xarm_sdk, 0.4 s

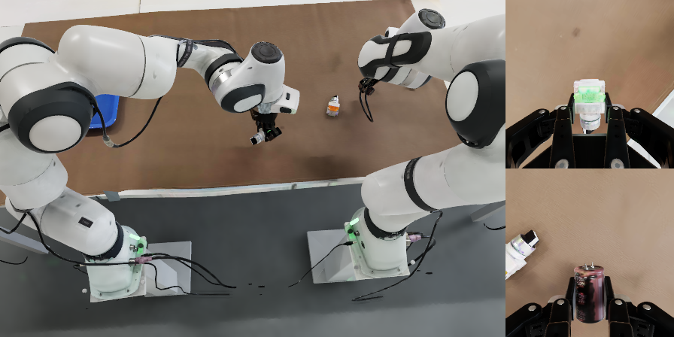R 431 -436 71, 22 13 -97, 52 -85 0, 29. L 279 -81 70, 0 1 -100, -88 -48 -1, 38. Camera -272 -23 967, 43 -1 -90, -7 -100 -2
right.set_servo_cartesian([431.1, -436.1, 70.8, 180.0, -14.8, 31.7])
right.set_gripper_position(282)
left.set_servo_cartesian([278.7, -80.6, 69.8, -179.7, 0.4, -61.5])
left.set_gripper_position(363)

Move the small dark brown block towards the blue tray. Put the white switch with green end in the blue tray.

right.set_servo_cartesian([430.8, -412.8, 74.5, 180.0, -14.7, 34.6])
right.set_gripper_position(3)
left.set_servo_cartesian([285.5, -60.1, 69.9, -179.7, 0.2, -61.4])
left.set_gripper_position(0)
